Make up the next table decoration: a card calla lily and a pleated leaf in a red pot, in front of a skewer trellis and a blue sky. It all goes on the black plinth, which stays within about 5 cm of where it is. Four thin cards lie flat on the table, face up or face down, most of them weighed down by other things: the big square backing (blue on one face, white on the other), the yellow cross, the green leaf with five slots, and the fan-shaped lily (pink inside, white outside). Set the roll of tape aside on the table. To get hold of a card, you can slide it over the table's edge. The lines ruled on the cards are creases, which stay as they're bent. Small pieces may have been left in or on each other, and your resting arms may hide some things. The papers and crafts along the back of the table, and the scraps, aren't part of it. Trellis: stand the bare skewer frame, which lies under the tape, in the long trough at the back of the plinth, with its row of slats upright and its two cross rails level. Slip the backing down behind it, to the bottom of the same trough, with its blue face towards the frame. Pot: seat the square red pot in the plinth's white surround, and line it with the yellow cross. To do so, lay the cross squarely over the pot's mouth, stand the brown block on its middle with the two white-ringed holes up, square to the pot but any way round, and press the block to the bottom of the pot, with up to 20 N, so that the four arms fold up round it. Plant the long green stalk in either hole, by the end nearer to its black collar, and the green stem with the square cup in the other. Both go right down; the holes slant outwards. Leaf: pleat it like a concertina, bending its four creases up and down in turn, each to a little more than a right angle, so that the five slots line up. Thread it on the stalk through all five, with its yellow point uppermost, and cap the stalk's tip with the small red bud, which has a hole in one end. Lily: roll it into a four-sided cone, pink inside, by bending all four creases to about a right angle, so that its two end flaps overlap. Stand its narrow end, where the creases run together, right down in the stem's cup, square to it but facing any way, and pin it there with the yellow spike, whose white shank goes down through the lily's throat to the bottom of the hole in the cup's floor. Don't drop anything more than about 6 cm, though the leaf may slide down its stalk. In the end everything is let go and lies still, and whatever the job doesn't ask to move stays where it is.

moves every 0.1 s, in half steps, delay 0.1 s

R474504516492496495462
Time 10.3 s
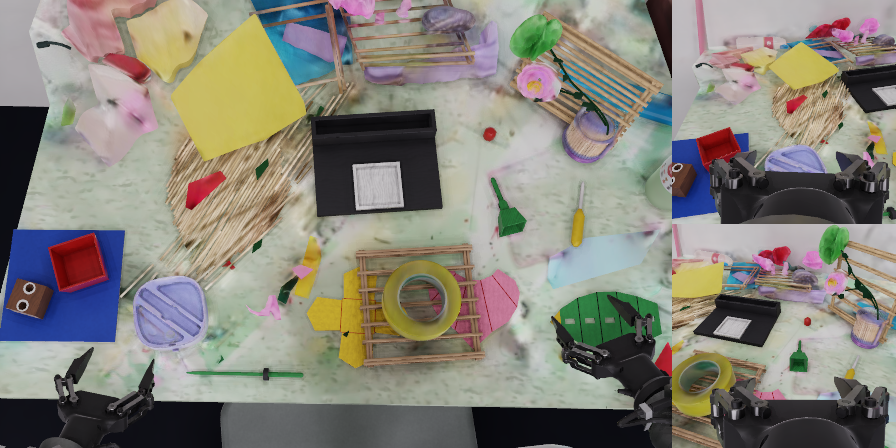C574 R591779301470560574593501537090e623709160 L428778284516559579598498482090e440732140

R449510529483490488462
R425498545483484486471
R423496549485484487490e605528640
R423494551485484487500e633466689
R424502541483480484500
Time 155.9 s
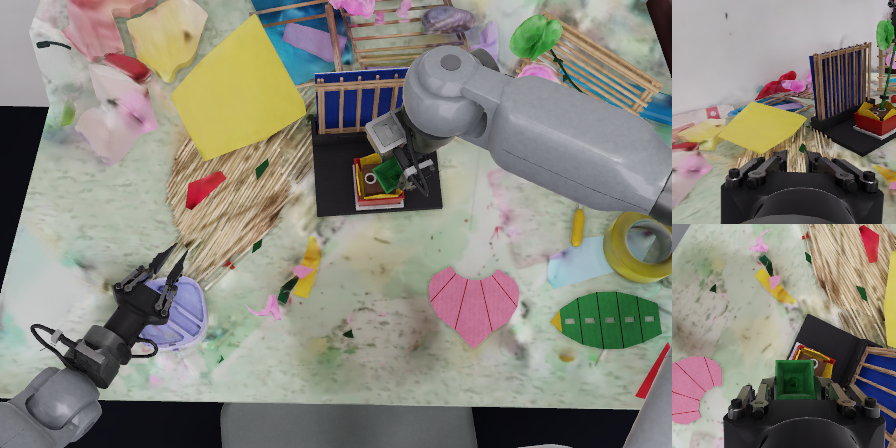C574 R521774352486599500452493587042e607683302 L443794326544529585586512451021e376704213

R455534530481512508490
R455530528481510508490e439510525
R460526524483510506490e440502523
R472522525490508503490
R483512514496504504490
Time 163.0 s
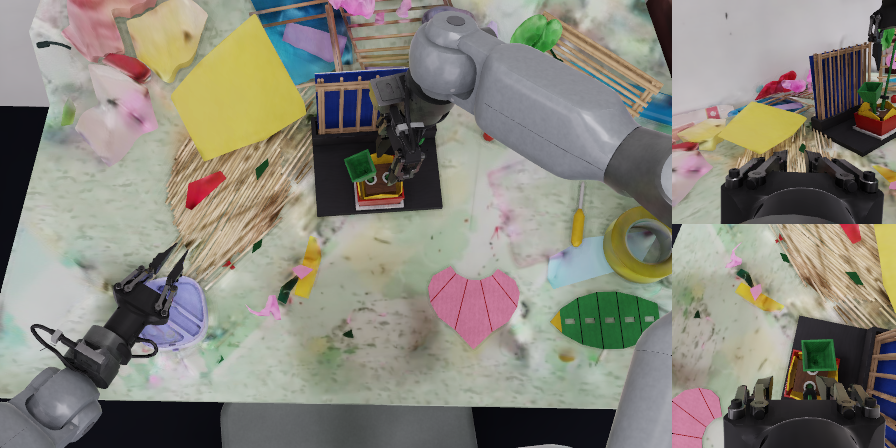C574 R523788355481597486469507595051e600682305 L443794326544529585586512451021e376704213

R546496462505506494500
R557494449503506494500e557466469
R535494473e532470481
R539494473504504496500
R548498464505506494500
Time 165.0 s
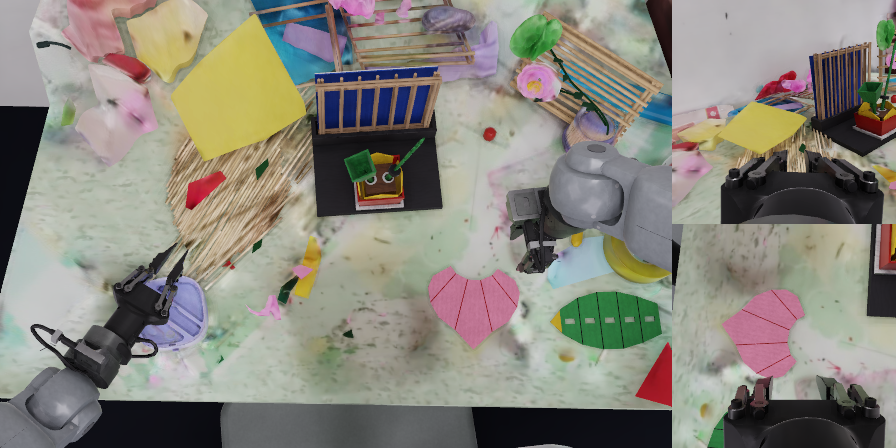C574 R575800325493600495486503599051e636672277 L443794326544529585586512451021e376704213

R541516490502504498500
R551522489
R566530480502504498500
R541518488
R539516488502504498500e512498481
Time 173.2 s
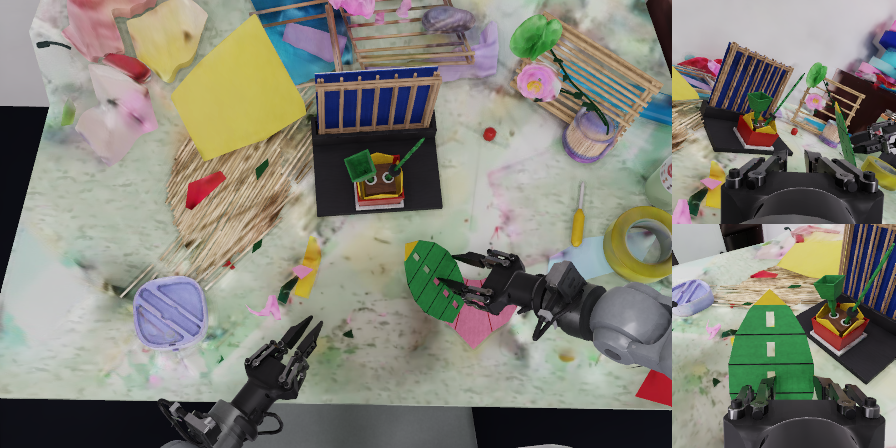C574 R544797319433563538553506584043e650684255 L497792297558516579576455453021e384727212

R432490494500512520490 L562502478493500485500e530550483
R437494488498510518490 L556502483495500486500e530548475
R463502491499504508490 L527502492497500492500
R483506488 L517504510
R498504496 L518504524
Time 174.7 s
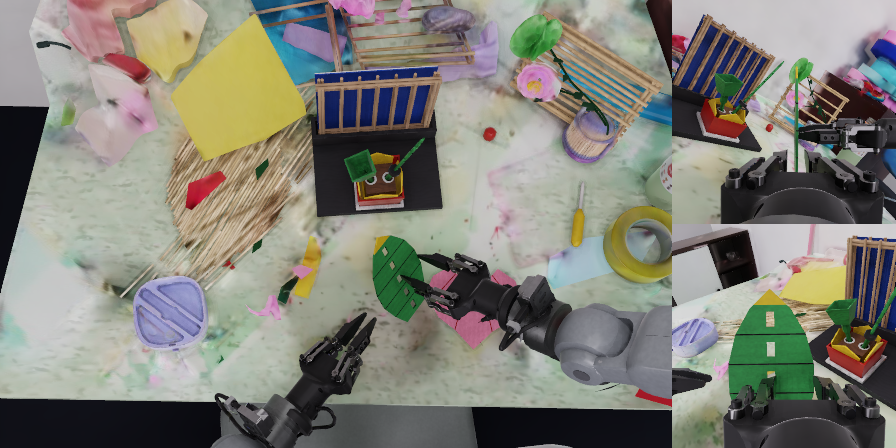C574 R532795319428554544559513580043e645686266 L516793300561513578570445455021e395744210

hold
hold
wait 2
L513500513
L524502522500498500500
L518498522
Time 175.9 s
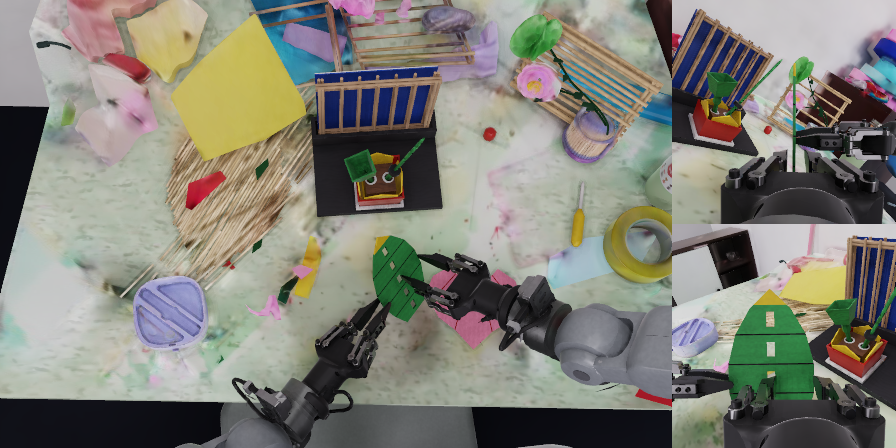C574 R532795319428554544559513580043e645686266 L522794306560513579571445456021e401750212

L505502509
L507500511
L507500511
L505500513
L505502513
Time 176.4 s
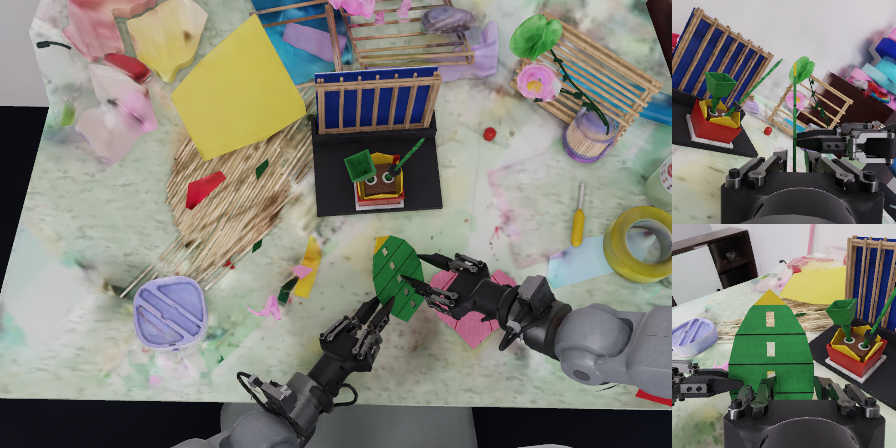C574 R532795319428554545559513580043e645686266 L524794308560513579571445456021e403752212

L501500510502500500479
L499500506502500500479
L498498504500498500488
hold
hold
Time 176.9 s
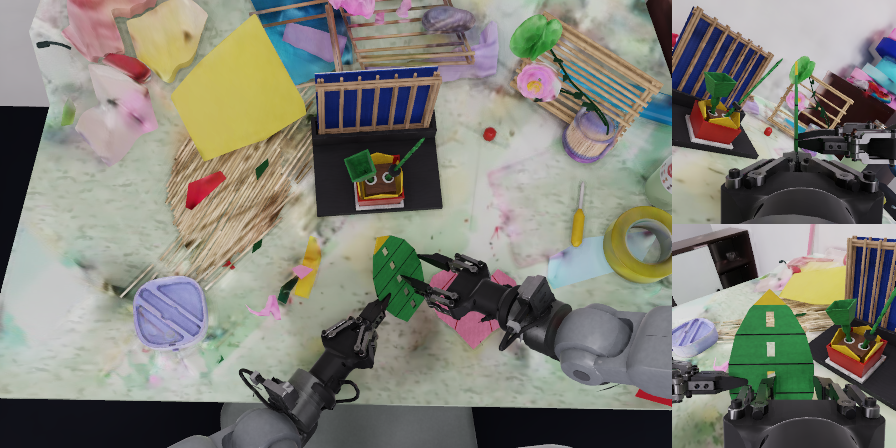C574 R532795319428554545559513580043e645686266 L524794309560513579571445456002e403752212

hold
hold
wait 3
R500502500500500500514
R500502500500500500509
R500500498500500500506
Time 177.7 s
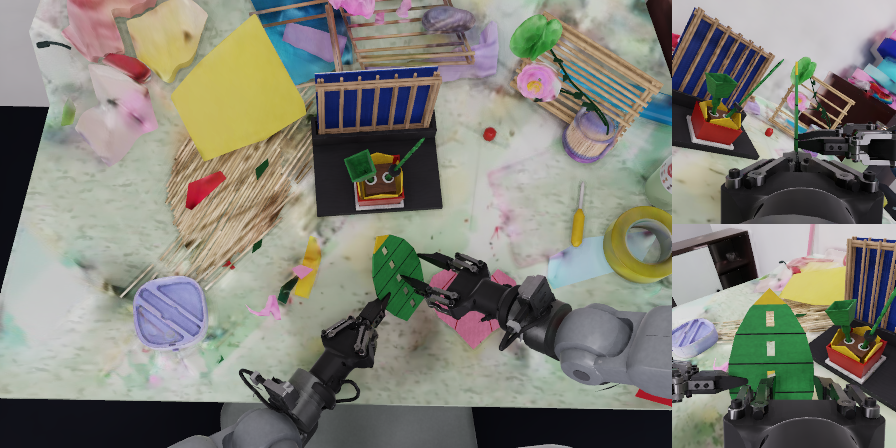C574 R532795319428554545559513580048e645686265 L524794309559513580571445456002e403752213

hold
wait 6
R513478487495492510500 L492486499503510494498
R527458472488486517500 L480468498505520486498
R528454477486484521462 L465460507507522485498
R519458486486484523462 L460458514507520487498
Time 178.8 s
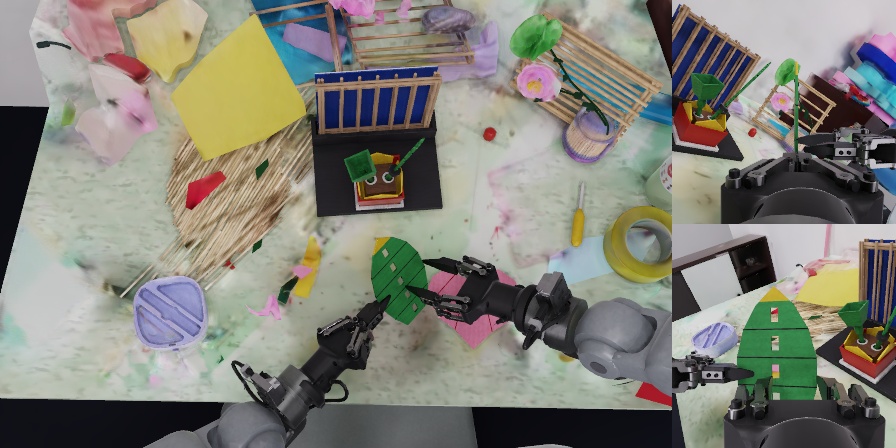C574 R534790314421550535551522583047e649686258 L523790308568507573562441448002e399749214

R513464493488484521472 L463458511507522487498
R509468491488482521490 L465460507507522485498
R503466488486480521500 L465462509507522485498e486482505
R501468488486480521500 L465464509507522487498
R496470484486480521500 L463462513507522487498
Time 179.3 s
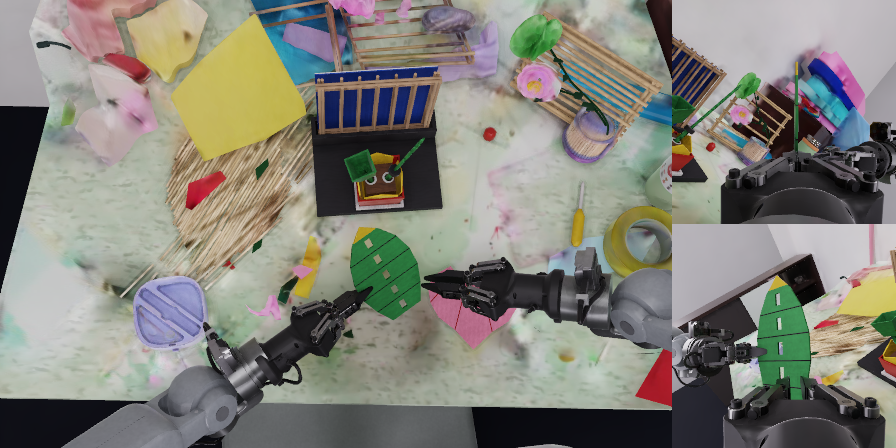C574 R535780309407535515529542586014e650685255 L516778308582491556539437433002e393742216

R496476482486478521500 L465462513507522487498
R492476479486478521500 L467462513507522485498
R490478481486478521500 L467462511507522485498
R487488487489484515500 L475472512505516490498
R486500495493490507500 L483484512503508494498
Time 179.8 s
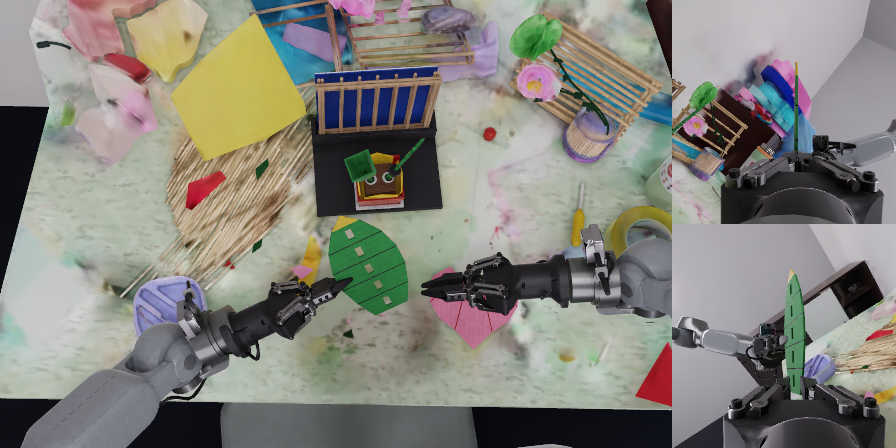C574 R533772305401516493503556583014e644686267 L508766309590475536513438423002e393740221

R488500495495492506500 L491488507500506496498e508508503
R490500497495492506500 L494490503500506496498
R490500499495494506500 L492490503502504496498
R488500499497494506500 L492494503500504496498
R490498497497494506500 L491490505502504496498
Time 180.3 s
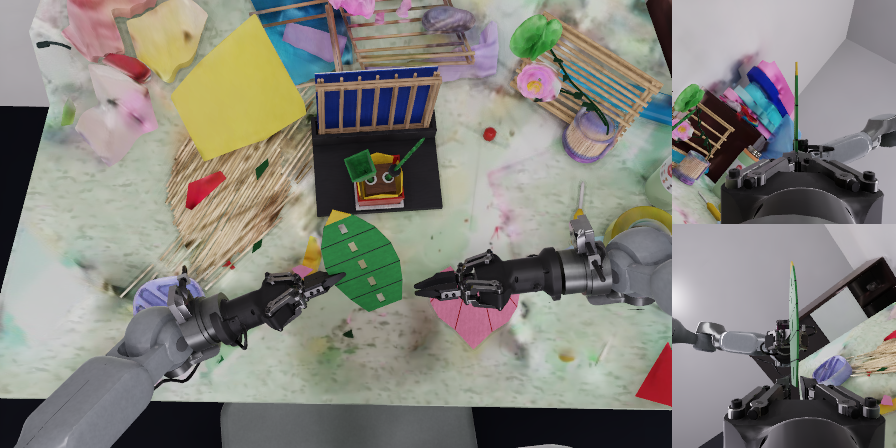C574 R530771305401510488496559581014e640688273 L507763309591471530507438422002e394741223

R492500497498496504500 L493494505
R496502498 L497498506
hold
hold
hold
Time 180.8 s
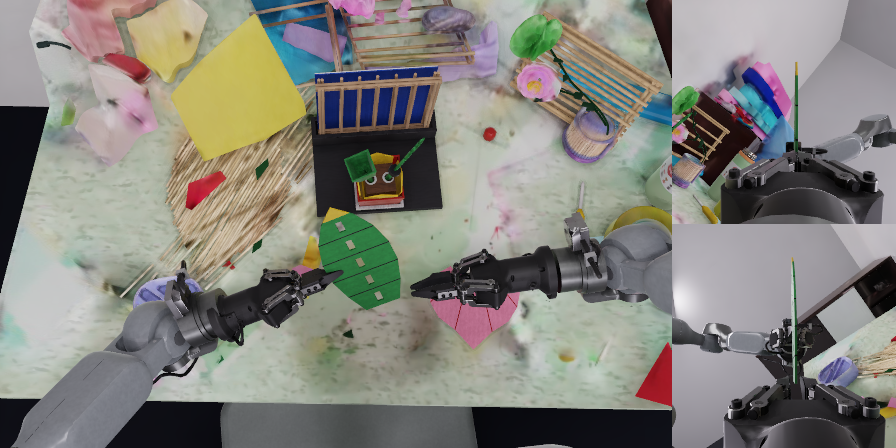C574 R530771304401508486494560580014e639689275 L506763310591470529505439421002e394741224

hold
R484502499
R472506497500502498500
R468506495
R482502494
R486502497
R484504497
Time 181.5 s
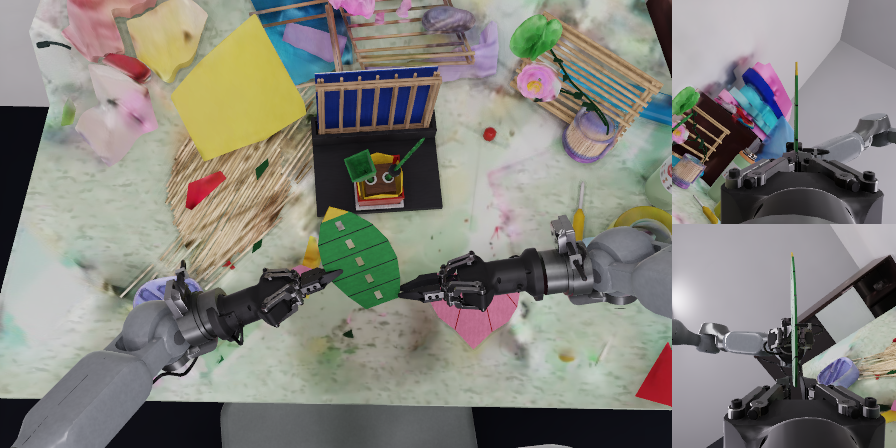C574 R525772304401509487495560580014e637689277 L506763310591470529505439421002e394741224

R482502496
R484502497
R486502497
R486502497502500500500
R486502497
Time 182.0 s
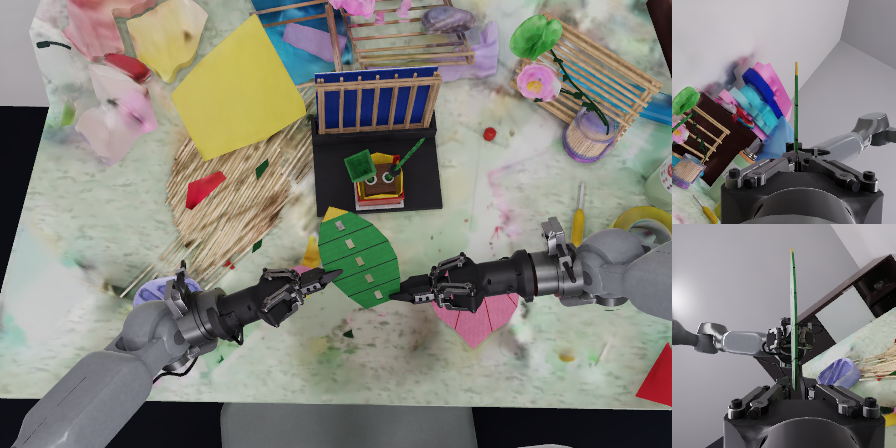C574 R521773304401509487495559580014e636690279 L506763310591470529505439421002e394741224

R492500497500500498486
R496500498500500498486
R500500500500500500492
hold
hold
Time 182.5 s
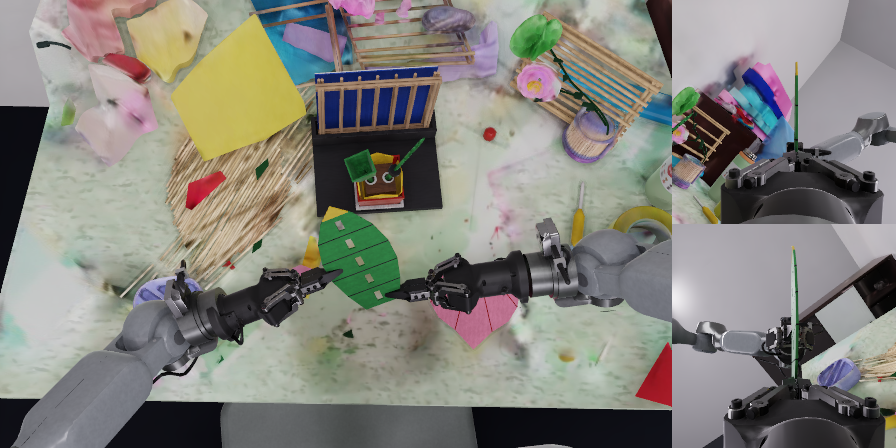C574 R520773303401510487495559581002e636690280 L506762310591470529505439421002e394742224

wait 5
R499506510
R498510520
R495510528
R495508530
R493504531
R491500533
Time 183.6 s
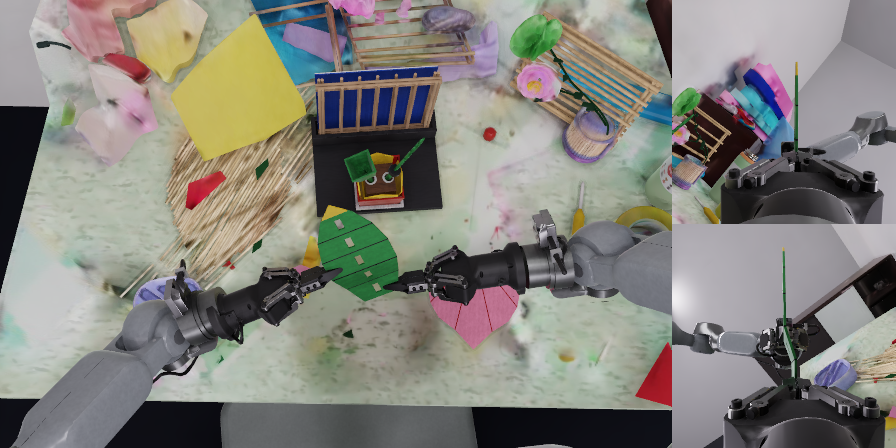C574 R519774307401509486494559580002e633691282 L506763311591470530506439421002e394742224

R489494533
R487488531
R487484527
R486478525
R486474523
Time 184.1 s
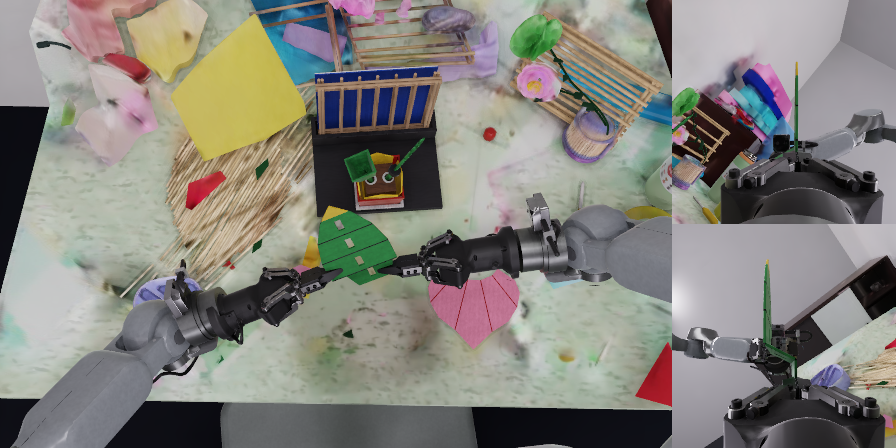C574 R517773313401510486495560580002e631691285 L506762310591470529505439421002e394742224

R484470519
R489478513
R493486507
R496492504500500502514
R496492504500500502508
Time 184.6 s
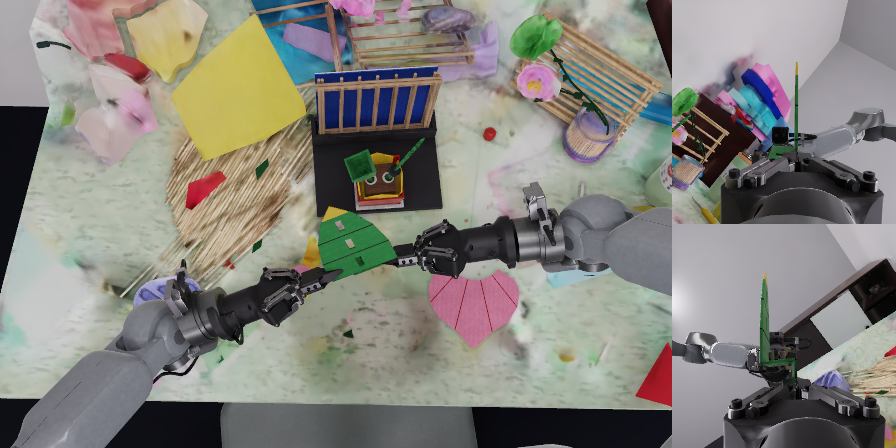C574 R516770315401510487495559580003e631690285 L506762310591470529505439421002e394742224

R496494502500500500505
hold
hold
hold
R514498499
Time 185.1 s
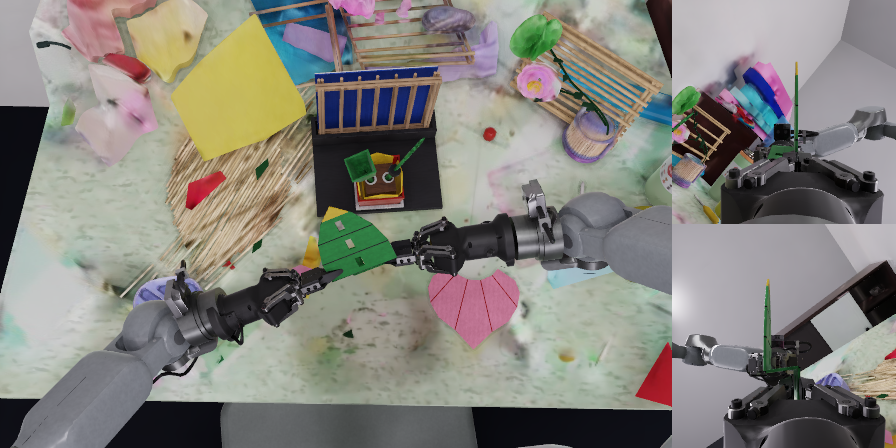C574 R515769316401510487495559580009e631689285 L506763310591471529506439421002e394742224

R526498502
R530498505
R520500506
R518500506
R518500504
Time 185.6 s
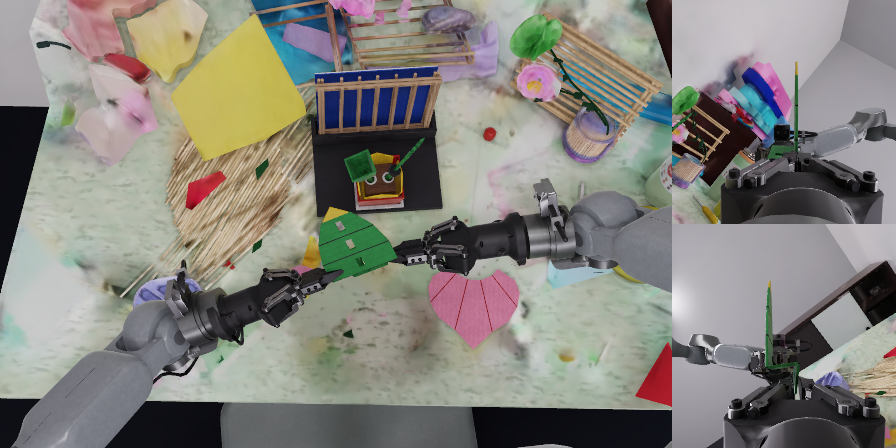C574 R520768316401509486495559580008e633689283 L506763310591470529505439421002e394742224

R518500506
R516500505
R516500505
R518502504
R514502503
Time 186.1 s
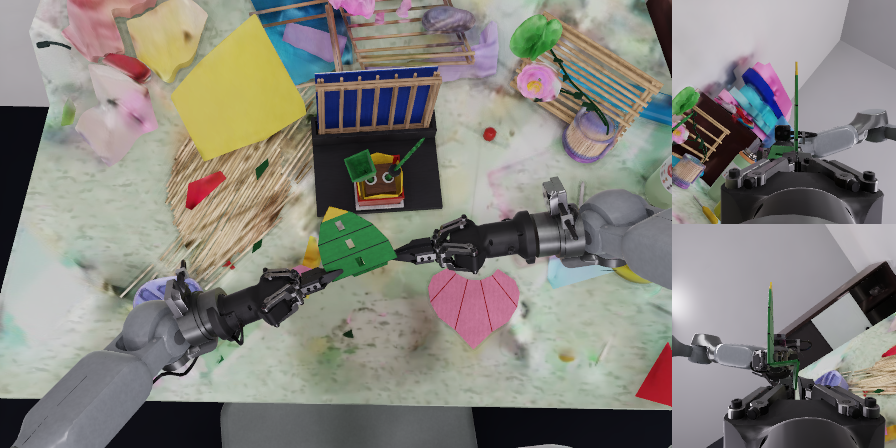C574 R523768316401509486495559580008e634689282 L506763310591470529505439421002e394742224

R510502503
R504500502
R504502502
R504502502
R502502502
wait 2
R517490512505496492505 L508524497503508508498
R532478521509492487505 L519546494506514519498
R528466527513492487500 L525550494508514521498
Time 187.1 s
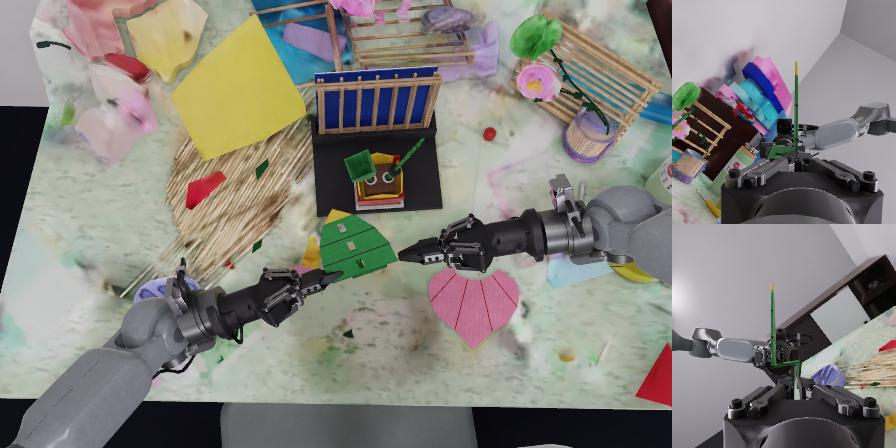C574 R527767318403515484495558581012e635686281 L507767310594476524506441419002e395742226

R516470520511492487500 L523542494506512517498
R509476511509492491500 L518536496505510514498
R505482509507496495500 L513522495503508508498
R500490502505496494500 L512518497503506506498
R494494499505496494500 L513518493503508508498
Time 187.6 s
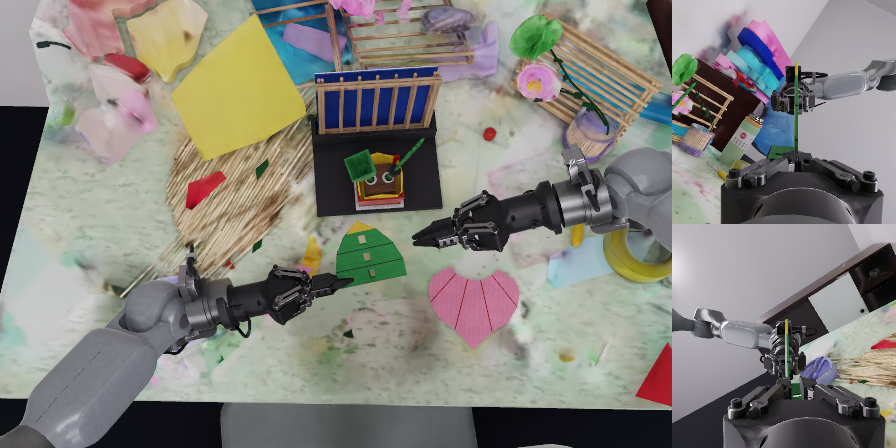C574 R530763320405524480495553585013e636681279 L510775309597485517507446416002e396742230

R490494499504498496500 L513516495501506506498
R490496497502498496500 L510512497502504504498e508508503
R492496497 L511512493502506504498
R492496499502496496500 L508510497502504504498
R492496499502496496500 L508510497502504504498
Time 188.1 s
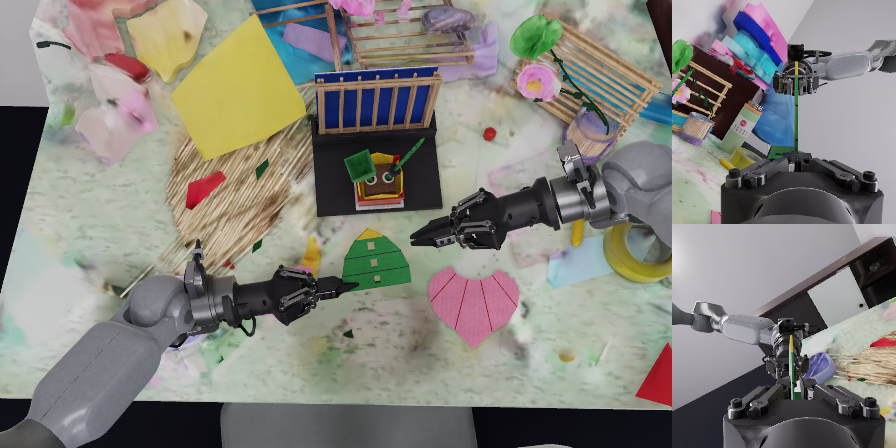C574 R529762320406528479495551586013e636679278 L512779309599490513506447415002e398743232

R490494499 L508510497502504504498
R494498499502498498500 L506506497
R496500498 L506502497
L506500497
L504502496
